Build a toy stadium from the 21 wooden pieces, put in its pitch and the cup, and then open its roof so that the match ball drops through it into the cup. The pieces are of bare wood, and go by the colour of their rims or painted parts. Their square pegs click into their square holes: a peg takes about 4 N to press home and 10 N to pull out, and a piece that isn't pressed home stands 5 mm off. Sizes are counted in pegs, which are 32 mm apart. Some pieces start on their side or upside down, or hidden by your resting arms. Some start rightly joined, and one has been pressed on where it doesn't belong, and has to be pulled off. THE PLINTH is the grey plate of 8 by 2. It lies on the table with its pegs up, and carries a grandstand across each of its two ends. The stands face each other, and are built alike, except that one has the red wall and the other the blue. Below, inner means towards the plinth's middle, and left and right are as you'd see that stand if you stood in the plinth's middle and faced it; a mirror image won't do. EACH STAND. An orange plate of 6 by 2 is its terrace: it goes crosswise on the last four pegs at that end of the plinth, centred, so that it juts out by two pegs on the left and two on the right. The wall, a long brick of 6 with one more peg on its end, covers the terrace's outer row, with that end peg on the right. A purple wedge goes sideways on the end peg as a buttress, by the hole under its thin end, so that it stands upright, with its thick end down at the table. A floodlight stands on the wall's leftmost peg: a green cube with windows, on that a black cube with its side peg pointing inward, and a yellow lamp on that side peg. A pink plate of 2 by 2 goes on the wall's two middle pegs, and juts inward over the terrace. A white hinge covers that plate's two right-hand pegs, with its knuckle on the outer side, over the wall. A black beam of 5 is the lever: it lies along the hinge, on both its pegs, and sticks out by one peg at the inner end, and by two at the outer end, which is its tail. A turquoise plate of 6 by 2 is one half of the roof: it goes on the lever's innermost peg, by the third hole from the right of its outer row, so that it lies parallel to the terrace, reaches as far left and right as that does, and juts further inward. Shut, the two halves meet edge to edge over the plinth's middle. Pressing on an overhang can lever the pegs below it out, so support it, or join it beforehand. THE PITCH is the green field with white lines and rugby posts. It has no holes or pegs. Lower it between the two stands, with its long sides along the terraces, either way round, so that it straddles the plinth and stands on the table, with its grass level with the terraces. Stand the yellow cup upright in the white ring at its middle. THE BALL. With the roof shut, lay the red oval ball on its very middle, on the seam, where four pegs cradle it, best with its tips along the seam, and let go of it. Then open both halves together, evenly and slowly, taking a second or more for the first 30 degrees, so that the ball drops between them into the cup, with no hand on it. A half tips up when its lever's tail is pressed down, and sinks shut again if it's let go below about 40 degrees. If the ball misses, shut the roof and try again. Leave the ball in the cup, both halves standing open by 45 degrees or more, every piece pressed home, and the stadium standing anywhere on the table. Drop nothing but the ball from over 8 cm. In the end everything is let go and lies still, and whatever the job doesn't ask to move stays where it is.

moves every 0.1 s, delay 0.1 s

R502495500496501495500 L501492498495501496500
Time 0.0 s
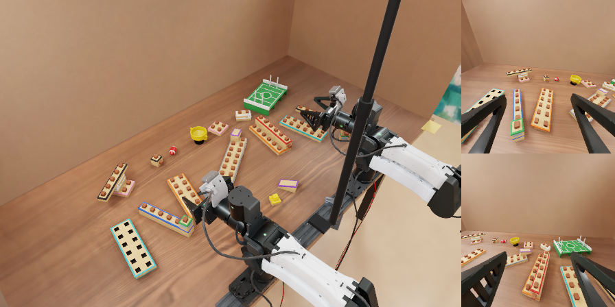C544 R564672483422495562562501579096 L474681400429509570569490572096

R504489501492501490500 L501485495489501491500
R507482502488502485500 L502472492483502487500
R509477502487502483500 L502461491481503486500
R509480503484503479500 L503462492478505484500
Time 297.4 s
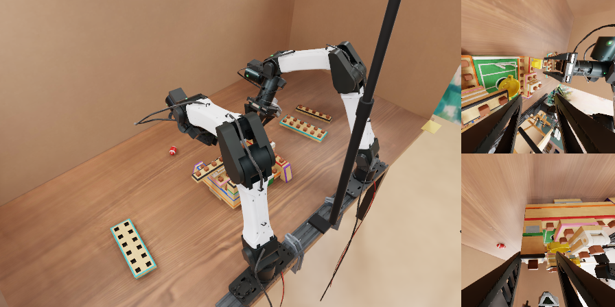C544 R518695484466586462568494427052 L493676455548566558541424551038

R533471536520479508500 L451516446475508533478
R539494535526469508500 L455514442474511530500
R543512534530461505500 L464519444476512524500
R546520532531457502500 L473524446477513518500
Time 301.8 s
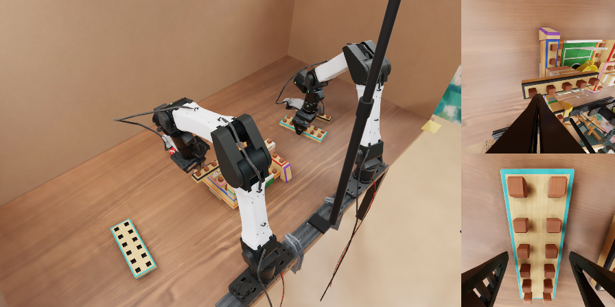C544 R574725517494600507559497581091 L474691426519597518572474564002

R497501499 L501501500
R498501498
R498501498
R498500499
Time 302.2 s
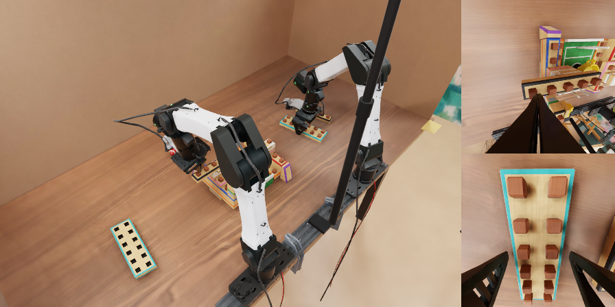C544 R574726517494600507559497581091 L475692425519597517572474564002

hold
hold
hold
hold
R500499501500500501460 L499500499
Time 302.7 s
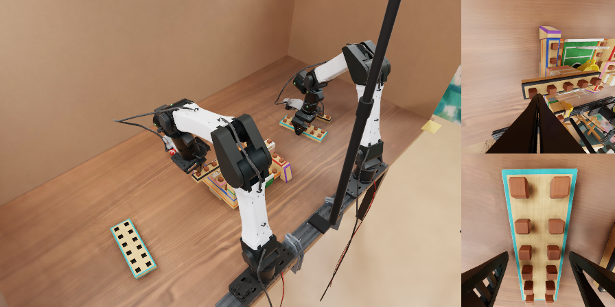C544 R574726517494600507559497580091 L475692425519597518572474564002

R500500501500500501460 L498500498499500501500
R500499500500500501480 L497500498498500502500
R500500500500500501489 L496501497498500503500
R497477505503500502489 L496500497
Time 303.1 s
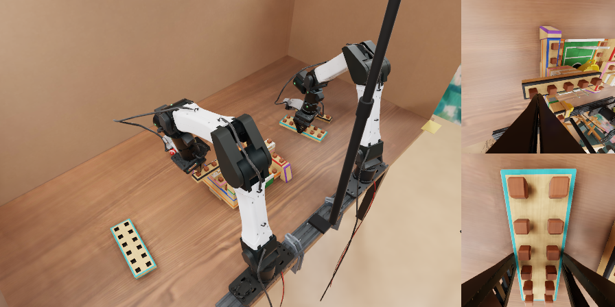C544 R574726517494600508559497580063 L474692425519597517572475564002

R494455511505500503489 L497500498
R481437514507500503490 L498500498
R467425522511501505490 L498500499
R452432516510502505490
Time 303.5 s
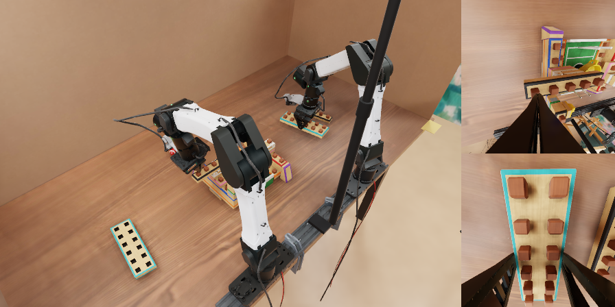C544 R572717517495600506559498581063 L474692425517597516573476564002

R447444507506504503490
R442450498505505504490
R439454494504507504490
R440459486503508504490
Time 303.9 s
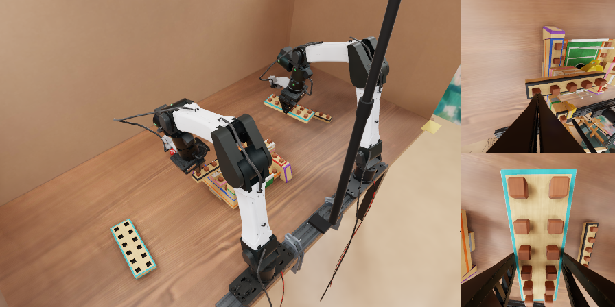C544 R554699517491599511558496581063 L474692425517597516573477564002

R440461482503508504490
R442463475502509505490
R444465471502509505490
R447467464502509505490
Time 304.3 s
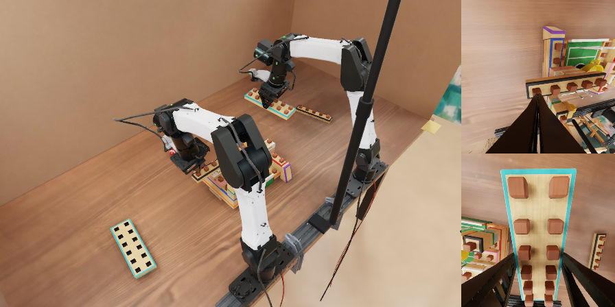C544 R533688508487598512560498580063 L474692425516597516573477564002

R449469461501509505490
R452472455500509505490
R455475452500510505490
R460479447500510504490
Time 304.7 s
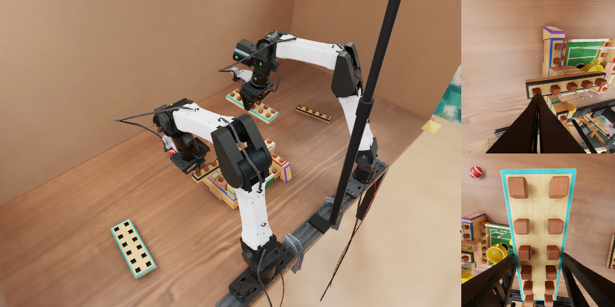C544 R516679492484598511563501578063 L474692425516597516573477564002

R464481444499510504490
R469485442499510503490
R473488440499510502490
R480495439499510500490
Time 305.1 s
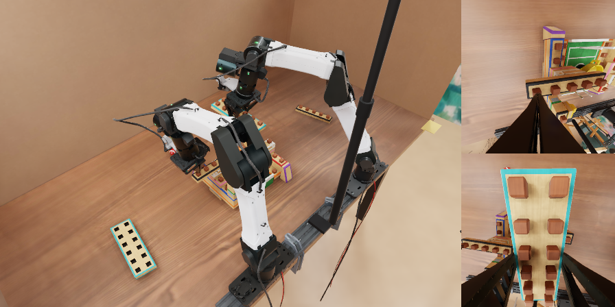C544 R504675470482598509565505575063 L474692425516597516573477564002

R485501438499510499490
R499517450499510493490
R510530462500509489490
R512536484501508490490
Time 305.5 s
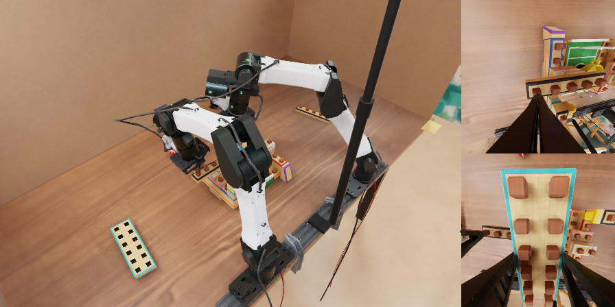C544 R500678448487599506569504573063 L474692425516597516573477564002

R509538499502507493490
R502522505502505498490
R503506506503503500490
R500495506503502502490
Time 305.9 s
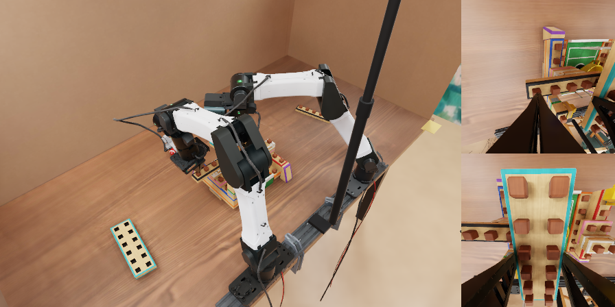C544 R503691444497600506572498569063 L473692425516597516573477564002

R500493506503502502490
R501493505502502502490
R501493505502501502490
R501493505
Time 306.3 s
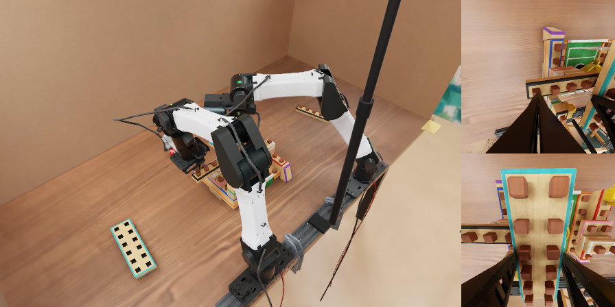C544 R503691444497600507573498568063 L473692425516597516573477564002

R501493503
R501493502
R500493501
R499494501
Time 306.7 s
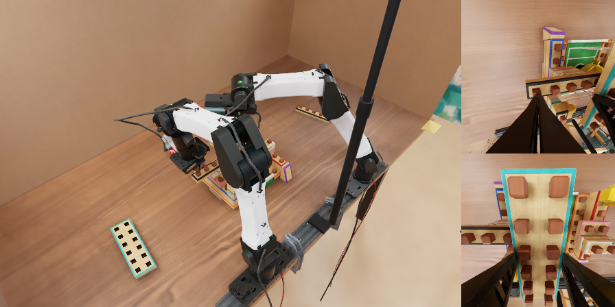C544 R504691445497600508573497568063 L473692425516597516573477564002

R499496500
R499498500
hold
hold
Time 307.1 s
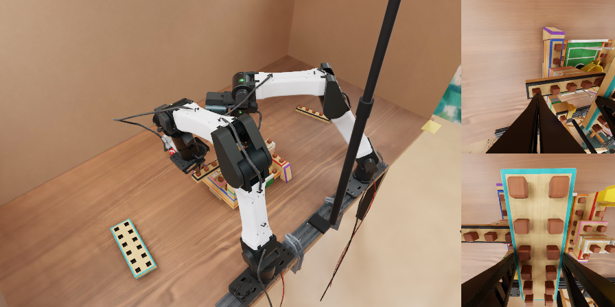C544 R504690445496600508573497568063 L473692425516597516573477564002

hold
R499500503500502500490
R500501506
R499502505
R500502504
R500502501
R501502501
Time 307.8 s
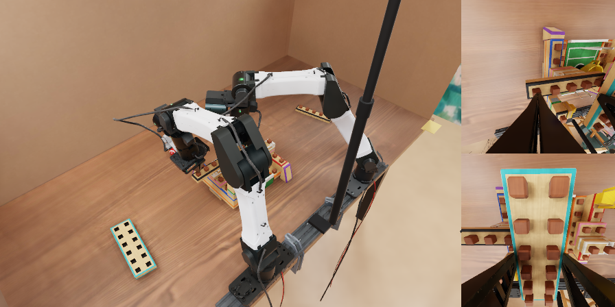C544 R503690446495600508574498567063 L473692425516597516573477564002

R501502501
R501502501
R501502501
hold
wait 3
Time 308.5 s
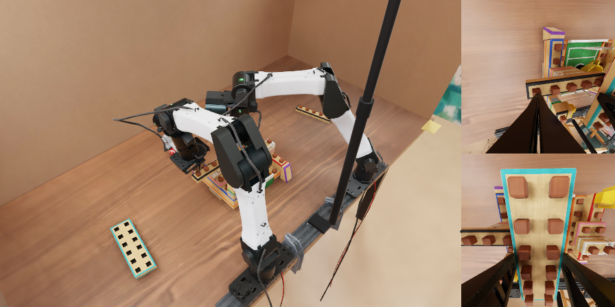C544 R504690446496600508574498567063 L473692425516597516573477564002

R499501498499500500490
R500502496498500500490
R499503496
R500505496498500498490
R500508496498500497490
R500512496498500496490
